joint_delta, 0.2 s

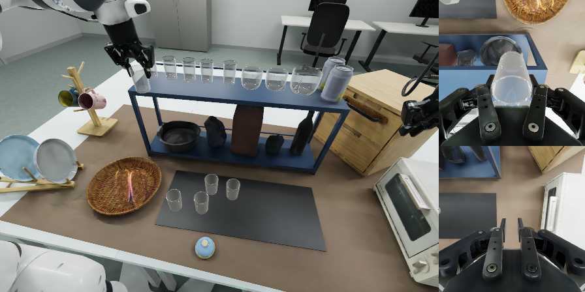R joints 6 -31 -4 -120 -2 103 1, 438 -373 404, 26 2 -97, 5 -100 0, 22. L joints -1 -12 -2 -97 1 98 -3, 533 397 432, 24 0 -97, -5 100 -1, 54. Camera -36 26 700, 72 13 -68, 19 -98 2

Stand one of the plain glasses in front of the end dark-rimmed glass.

R500500500500500500500501 L512618513640505474520459
